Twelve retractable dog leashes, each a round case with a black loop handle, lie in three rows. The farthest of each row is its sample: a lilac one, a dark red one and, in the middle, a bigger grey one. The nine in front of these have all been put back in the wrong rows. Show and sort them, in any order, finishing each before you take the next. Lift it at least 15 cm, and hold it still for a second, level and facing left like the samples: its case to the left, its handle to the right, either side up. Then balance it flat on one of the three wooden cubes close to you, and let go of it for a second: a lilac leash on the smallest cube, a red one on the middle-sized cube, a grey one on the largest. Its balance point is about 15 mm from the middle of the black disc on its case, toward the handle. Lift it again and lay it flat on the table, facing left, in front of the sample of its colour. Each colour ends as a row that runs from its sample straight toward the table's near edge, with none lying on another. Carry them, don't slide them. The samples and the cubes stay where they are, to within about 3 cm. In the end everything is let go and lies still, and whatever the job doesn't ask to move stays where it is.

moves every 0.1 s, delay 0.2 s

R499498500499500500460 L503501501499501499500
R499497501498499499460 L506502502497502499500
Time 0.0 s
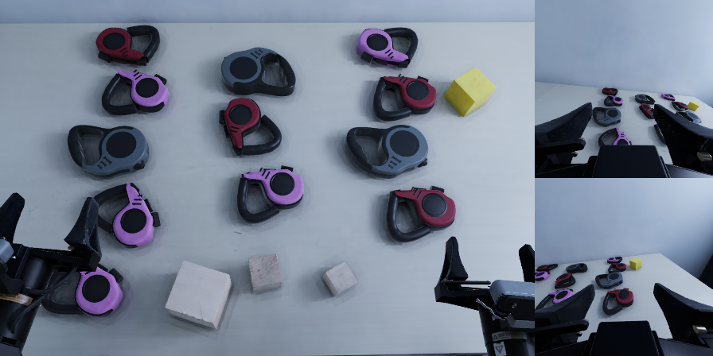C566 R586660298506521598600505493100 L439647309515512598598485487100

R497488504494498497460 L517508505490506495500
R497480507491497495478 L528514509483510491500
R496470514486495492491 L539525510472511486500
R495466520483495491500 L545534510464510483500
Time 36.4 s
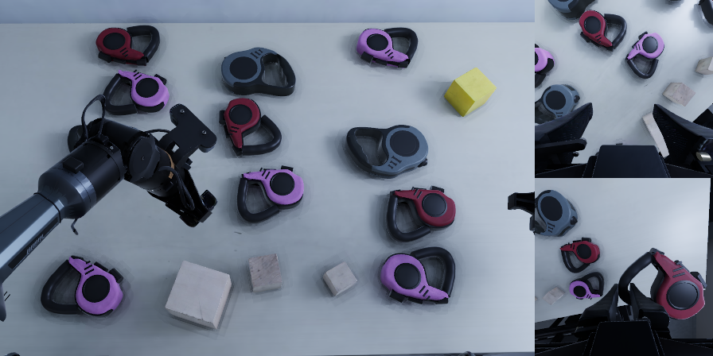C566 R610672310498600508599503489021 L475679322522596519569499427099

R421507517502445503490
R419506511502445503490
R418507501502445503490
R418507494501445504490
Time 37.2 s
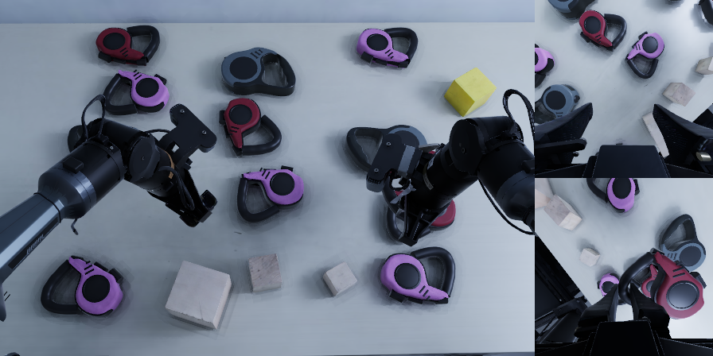C566 R557676317488599497539507592020 L475679322522596519569499427099

R430507456500446505490
R434507450500446506490
R444509448499451506490
R452511449499455505490
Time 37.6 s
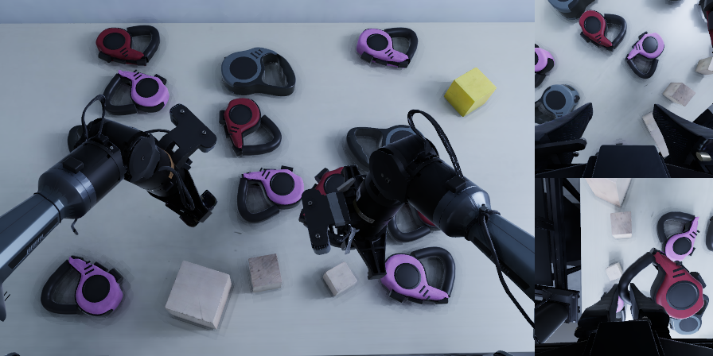C566 R531678304488599489477508597020 L475679322522596519569499427099

R466518461499467504490
R476525472499477504490
R487529484499489503490
R493531492499496502490
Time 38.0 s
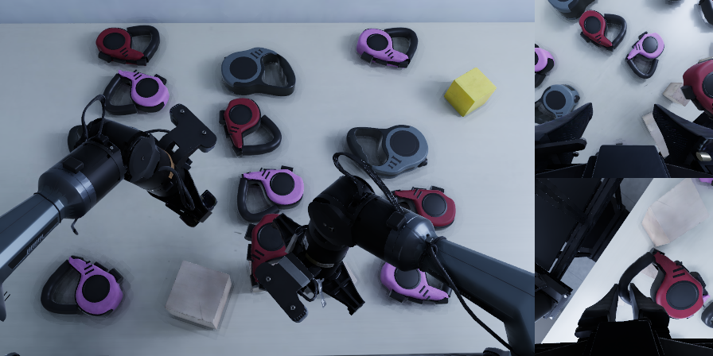C566 R516681289491598483434507575020 L475679322522596519569499427099

R496526496
R496521497
R497513496
R498509496
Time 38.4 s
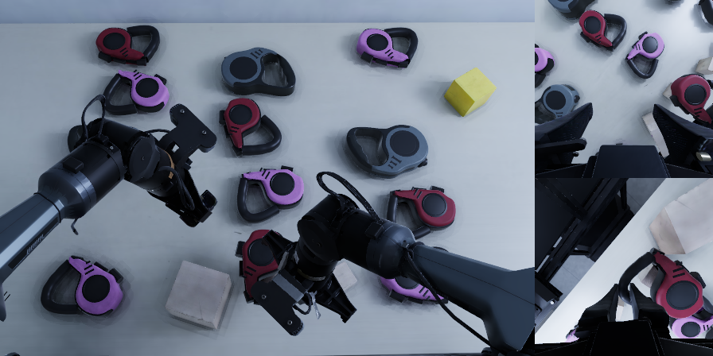C566 R514690287491598483429506571020 L475679322522596519569499427099

R498506496
R498505496
R499504496
R499504496
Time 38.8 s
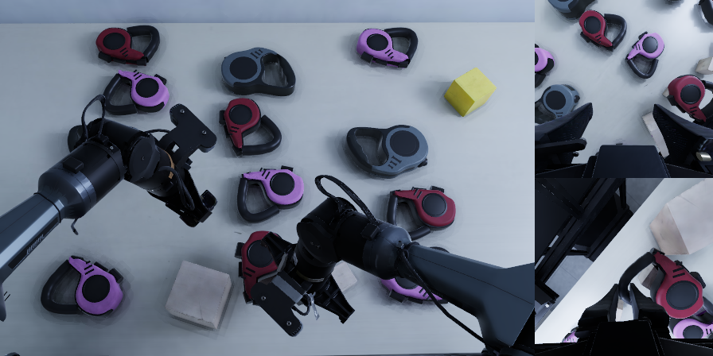C566 R514691287490598483429505571020 L475679322522596519569499427099

R499503496
R499502497
R499501499499500500525
R500500500500500500525
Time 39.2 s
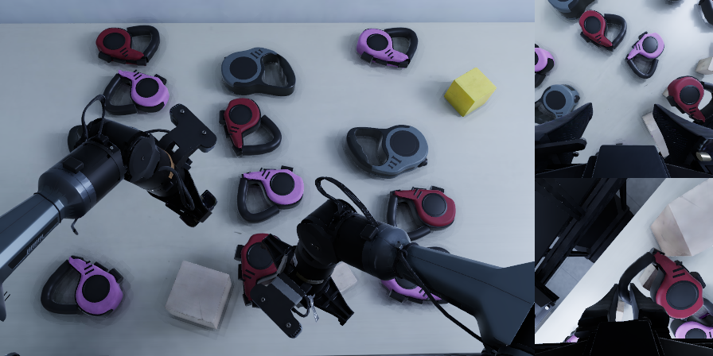C566 R514692286490598482430506571020 L475679322522596519569499427099

R500500500500500500520
hold
hold
hold
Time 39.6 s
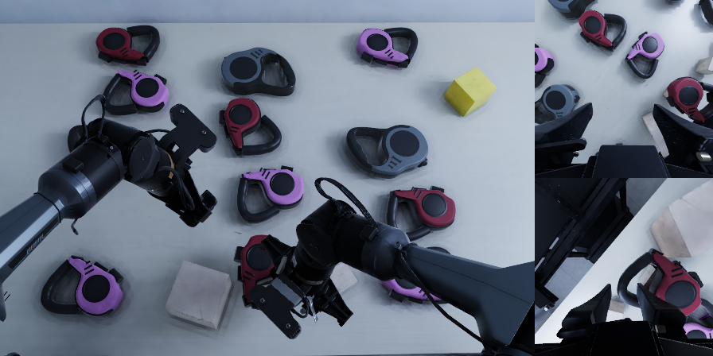C566 R513692286489598482429505571044 L475679322522596519569499427099

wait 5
R502496502
R504492504501500500500
R505475506503500502500
R506459509504500505500
R511451515505505506500
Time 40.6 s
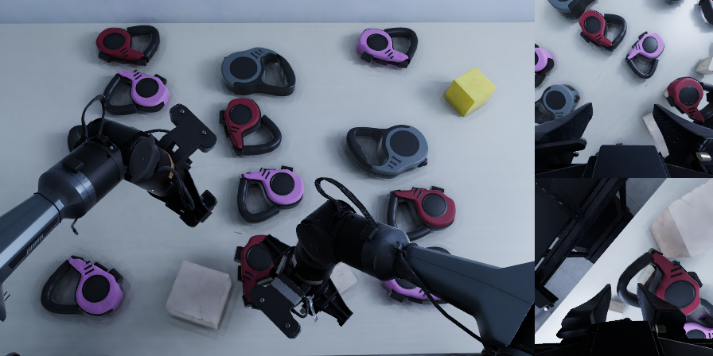C566 R513692286489598482429505571044 L475679322522596519569499427099

R517452519505509505500
R530466529503523504500 L505500497500502500500
R542479538501535503500 L509500495500503500500
R556491543500547503540 L524501484500509500500
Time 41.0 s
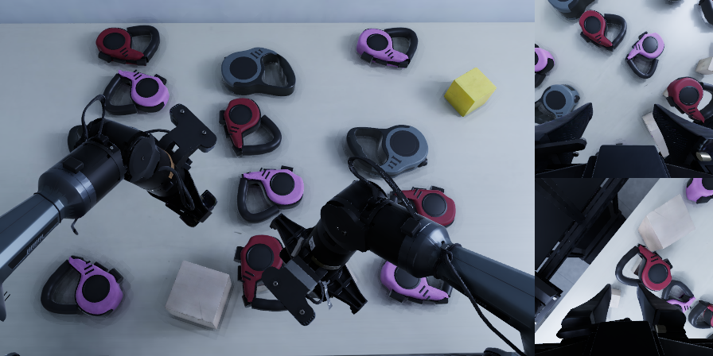C566 R516678291482598488434497575044 L475679322522596519569499427099

R566499542499553503540 L538501474500515500500
R571502536499556503540 L551501459500521500500
R573503532500557504521 L558502449500525500500
R574503523500558505508 L552502448500523500500
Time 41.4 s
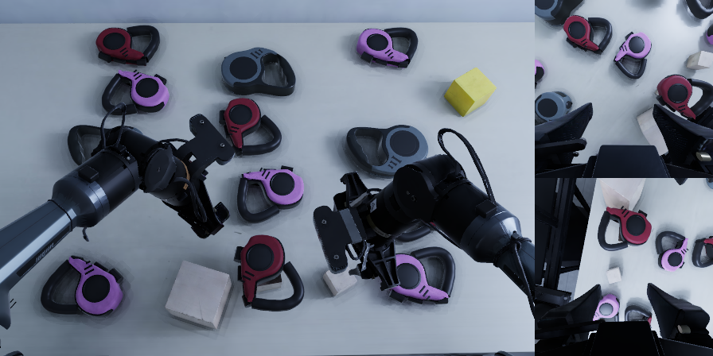C566 R536675305476597498479497598084 L482679316523596516560499420099

R575504517501559505500 L543501453500521500500
R574505507501559505500 L527500468500513500500
R573505501502559505500 L516500481500508500500
R570505493503557505500 L507500492500503500500
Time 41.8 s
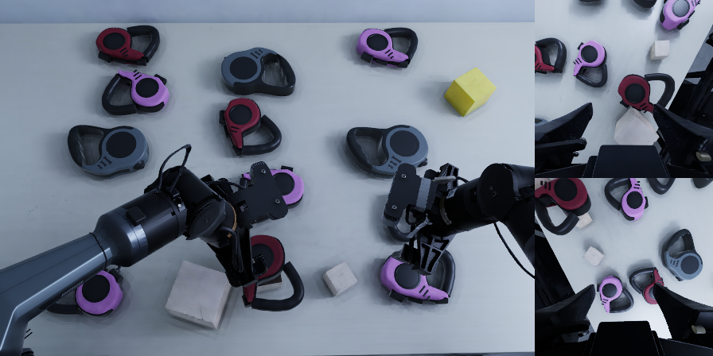C566 R563677313477596513544498590098 L498680300526596509537499407099

R567506488503556505500 L503499497
R556505485503549505500 L502499498
R546504485503541504500 L502499498
R529502489503527502500 L502499499
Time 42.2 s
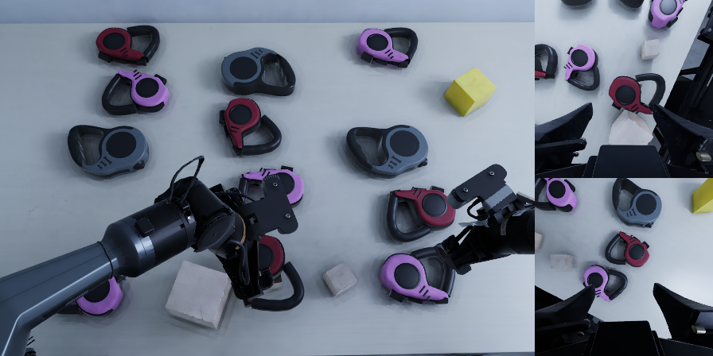C566 R588679308485595526589501546098 L500680297526596508533499406099

R517500494503517501500 L502499499
R508499498502508500500 L502499499
R504498500502504500500
R503498500502502500500
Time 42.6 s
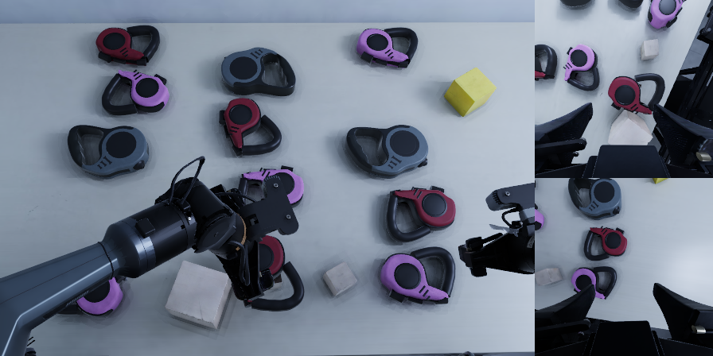C566 R597681304491595531598503518098 L500680297526596508533499406099

R502498500
R502498500
R502498500
R502499501
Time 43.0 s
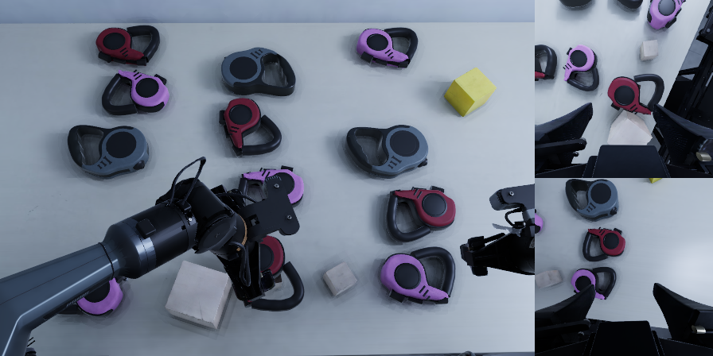C566 R598681304492595532599504515098 L500680297526596508533499406099

hold
hold
hold
hold
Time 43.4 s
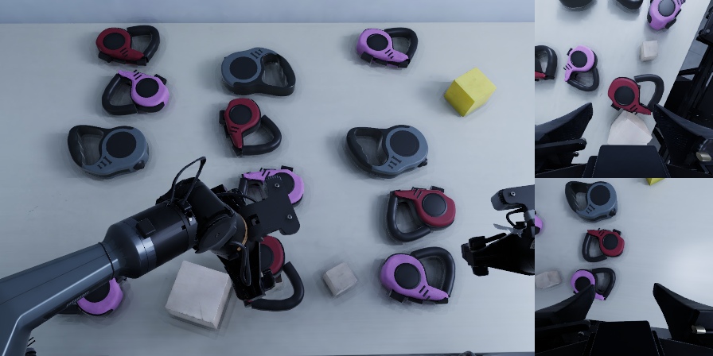C566 R598680304492594533599503515098 L500680297526596508533499406099

L500501499499501499500
L502508499
L504516500499502499500
L507526501
L508534502500501499500
L509534502
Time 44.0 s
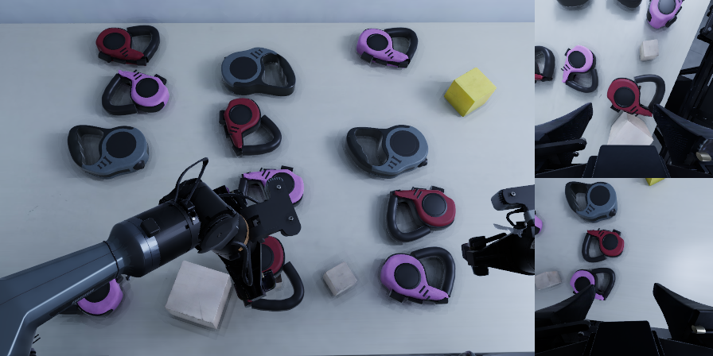C566 R598680304492594533599503515098 L501682297526596507532499405099

L509532501
L507525501
L506520501
L503512500
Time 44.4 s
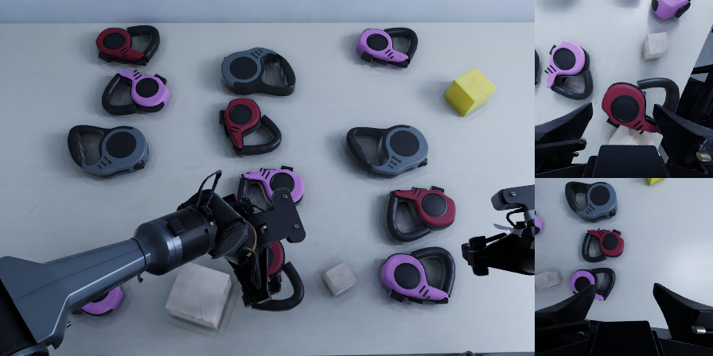C566 R598680304492594533599503515098 L503693298526596507531499405099

L502507499
L501504498
L500503498
L500503498
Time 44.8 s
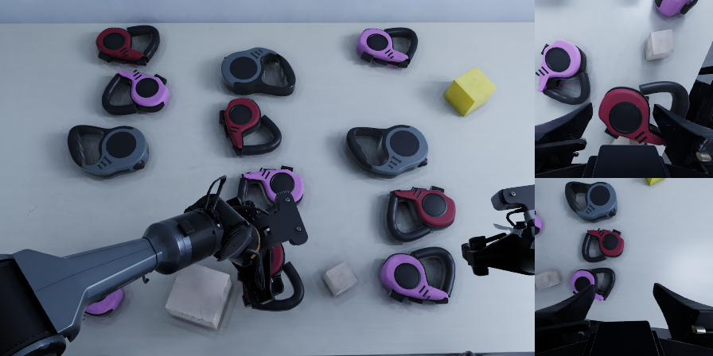C566 R598680304492594533599503515098 L504696298527596508531499405099

L500503498
L500502499500500500460
L500501499500500500460
L500500500500500500460
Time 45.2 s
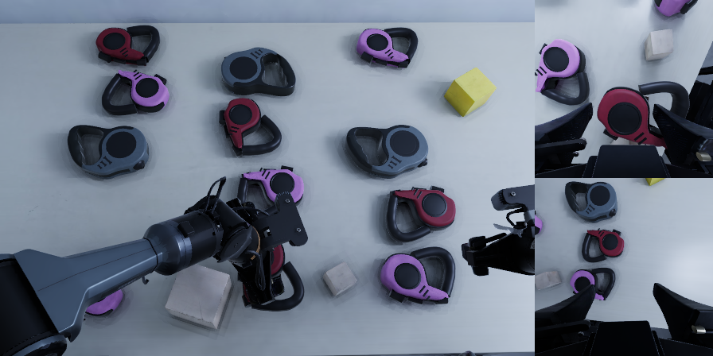C566 R598680304492594533599503515098 L504697298527596507531499405092

L500500500500500500460
L500500500500500500460
L500500500500500500460
hold
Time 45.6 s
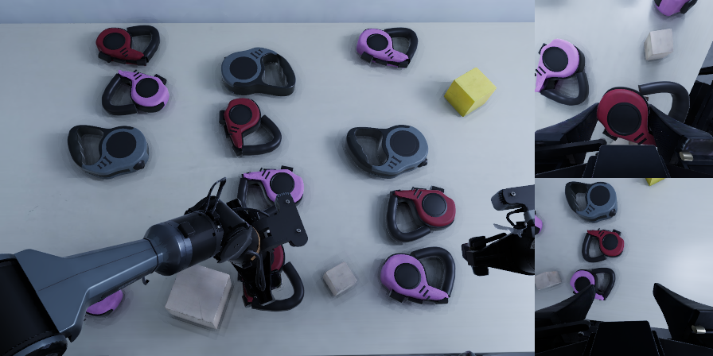C566 R598680304492594533599503515098 L505697298527596507531499405075

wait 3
L499497501
L498493501
L498479501
L497466501
L494457508501497500490
L491455515502493499490
L474469531503484500490
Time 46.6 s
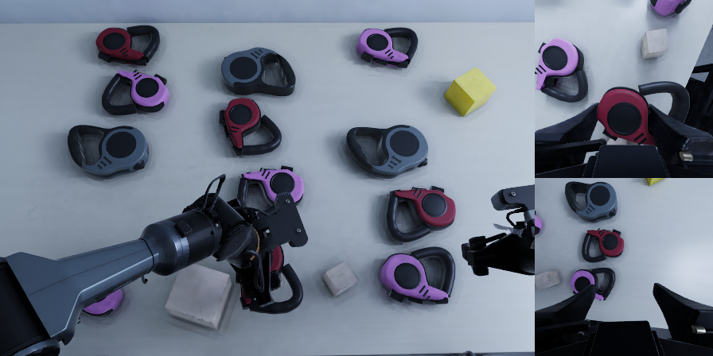C566 R598680304492594533599503515098 L504693297526597505531497405075

L459482542503476500490
L442494549503469501490
L431501550503465501490
L424504546504463501490
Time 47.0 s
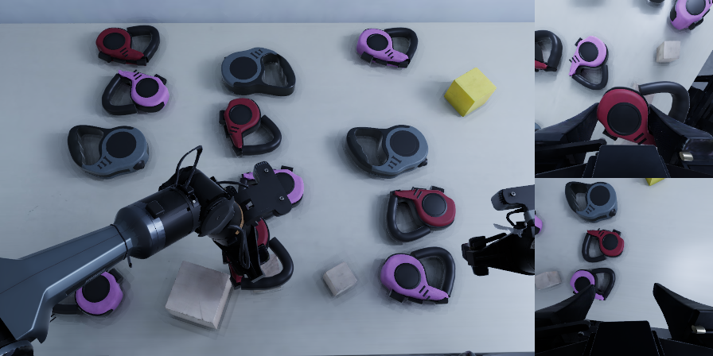C566 R598680304492594533599503515098 L496686306524597510547498412075

L422504542505462500490
L421504534505462500490
L420503528505463500490
L420503520505464500490
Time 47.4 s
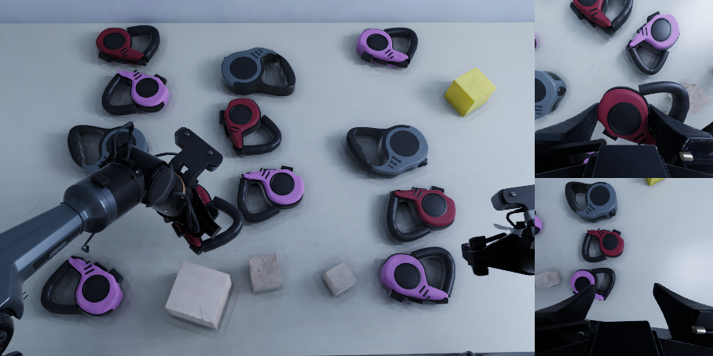C566 R598680304492594533599503515098 L472690319515597519579500439075

L420503514505464501490
L425504507505466501490
L430505502505468501490
L448513500505476501490
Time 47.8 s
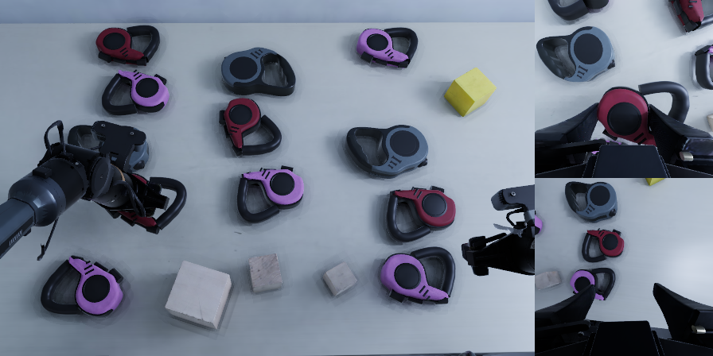C566 R598680304492594533599503515098 L444694325503597525598502481075

L462520500505483501490
L479525503504491501490
L489528504503496500490
L495523505
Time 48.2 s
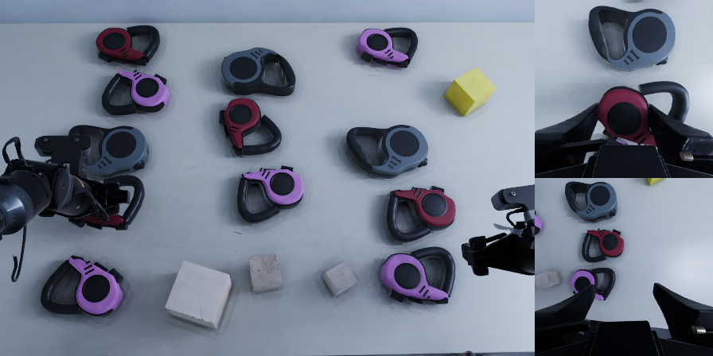C566 R598680304492594533599503515098 L431700325497596527600503503075

L497518505
L497509505
L497504505
L497500504
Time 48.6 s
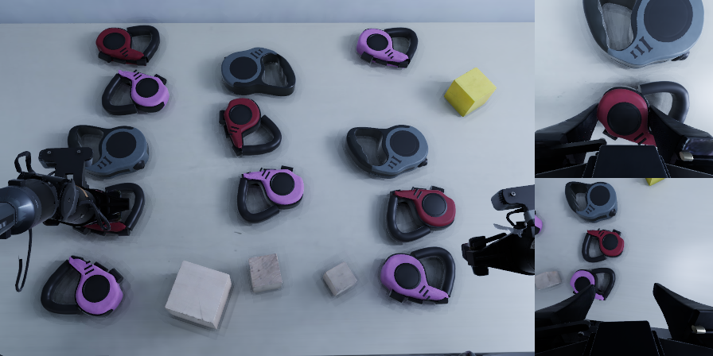C566 R598680304492594533599503515098 L431708325497596528600502505075

L497499504
L497498503
L497498503
L497499503501500500525
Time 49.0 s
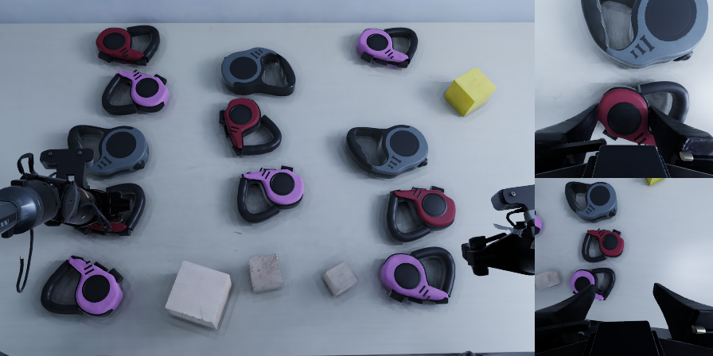C566 R598680304492594533599503515098 L430709325496596528600502505075

L499499502500500500525
L500499502500500500521
hold
hold
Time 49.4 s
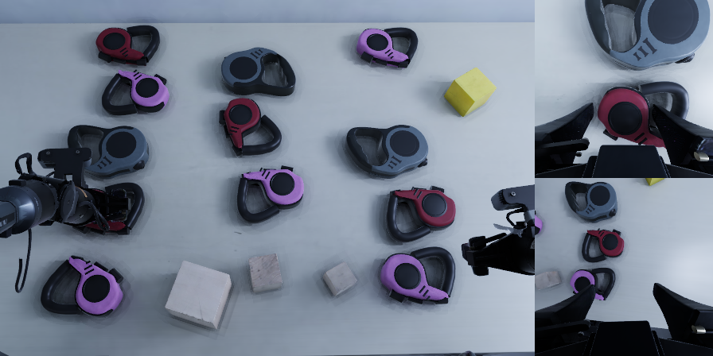C566 R598680304492594533599503515098 L430709326496596529600502506098

hold
hold
hold
hold
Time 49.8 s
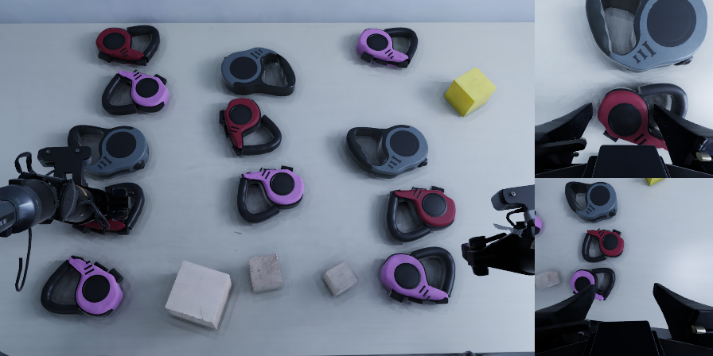C566 R598680304492594533599503515098 L430709326496595530600502506099

hold
hold
hold
hold
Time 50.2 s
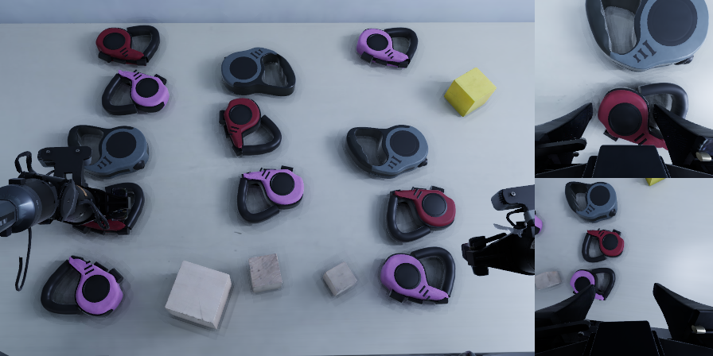C566 R598680304492594533599503515098 L430709326496596529600502506099

L501496498
L502493497
L503478493
L504463491
L506455495
L507454500
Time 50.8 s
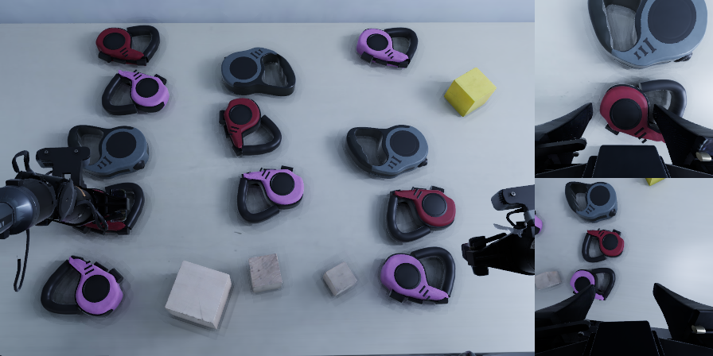C566 R598680304492594533599503515098 L430706324496596528600503506099

L509460521501501499500
L511466540
L514475559501502499500
L516484568500503499500
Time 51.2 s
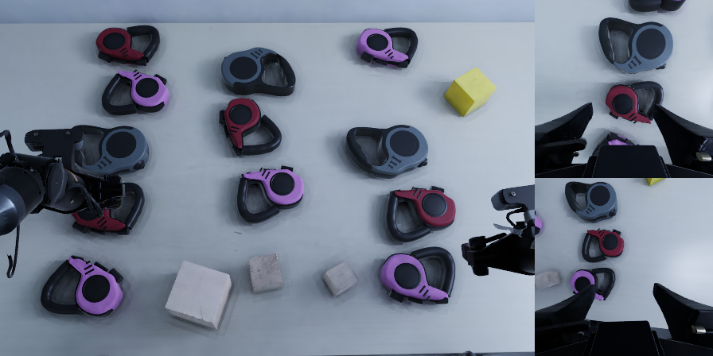C566 R598680304492594533599503515098 L431692328496596529600503506099

L519491570499503499500
L521495569499503498500
L523499565499502498500
L524503561499502498500
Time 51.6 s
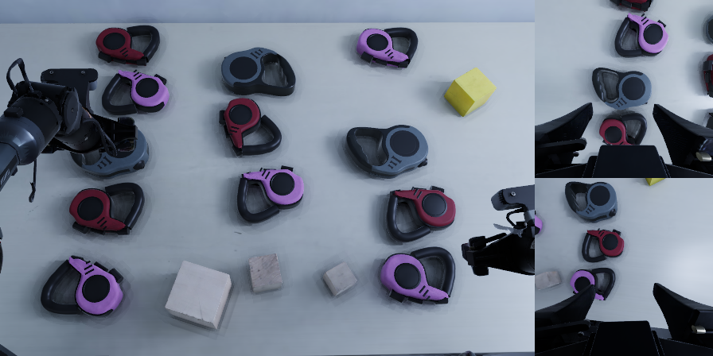C566 R598680304492594533599503515098 L436687351497596529600502503099

L525507555499503498500
L526509550499503498500
L523509539499503498500
L520508529499502498500
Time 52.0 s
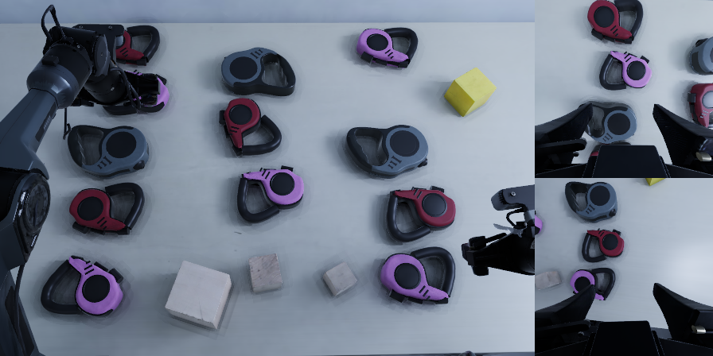C566 R598680304492594533599503515098 L444689372500596529600500501099

L514505517
L509502509
L506499503
L504497501
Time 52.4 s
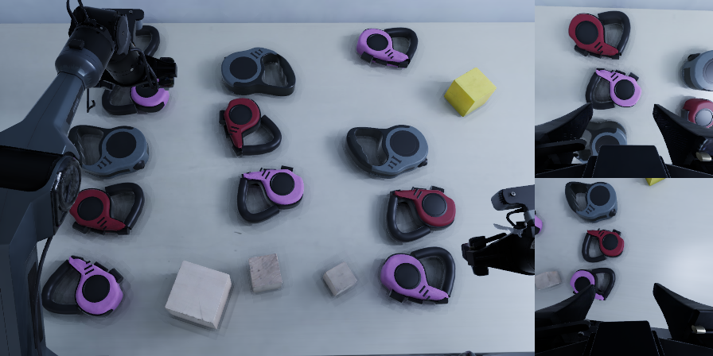C566 R598680304492594533599503515098 L449692382502596527600499499099

L504497501
L503497501
L503497500
L503498500
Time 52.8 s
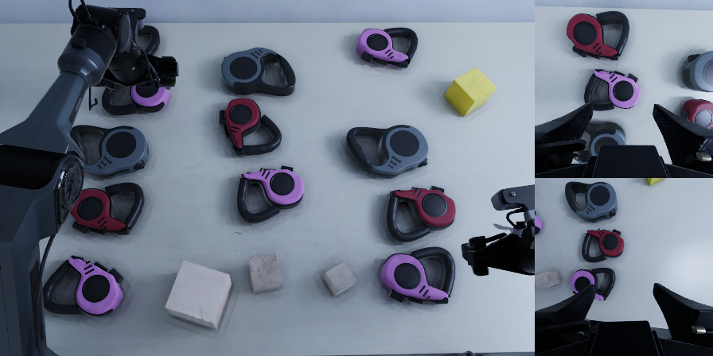C566 R598680304492594533599503515098 L450693382502596527600499498099

L502498500
L501498500
hold
hold
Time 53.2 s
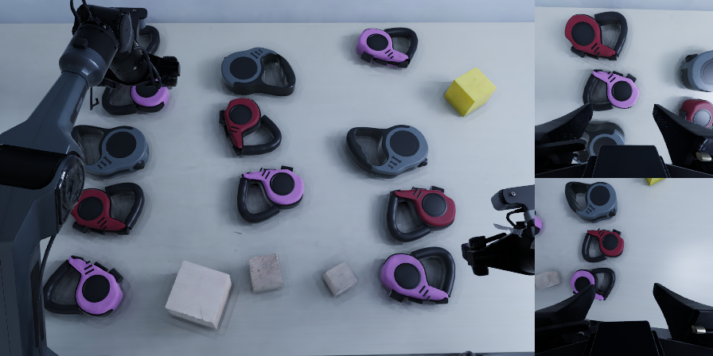C566 R598680304492594533599503515098 L450693382502596527600498498099

hold
L499501502
L497504503
L497516507
L496529510
L497538513
L498540513
L497533512
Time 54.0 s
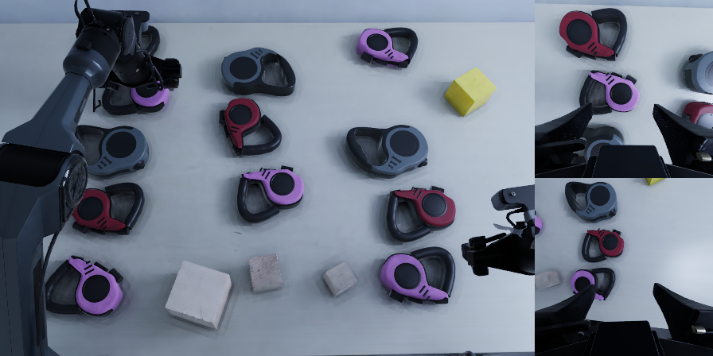C566 R598680304492594533599503515098 L451697383502596527600498498099

L497525511
L497515509
L497509507
L496504505
